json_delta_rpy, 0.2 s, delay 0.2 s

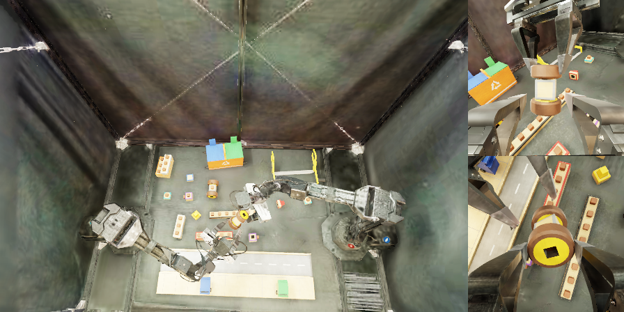R 35 -21 191, -32 52 -79, 91 40 -11, 51. L -9 18 179, 79 -55 -26, -61 -76 -24, 52. Camera -224 7 1240, 44 1 -90, 3 -100 0

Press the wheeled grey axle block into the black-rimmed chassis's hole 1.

{"right": {"position": {"x": -0.4, "y": -0.1, "z": 0.2}, "grip": 0.19}, "left": {"position": {"x": 4.4, "y": -4.5, "z": -0.4}, "rotation": {"roll": 0.0, "pitch": 0.3, "yaw": -0.2}, "grip": 0.95}}
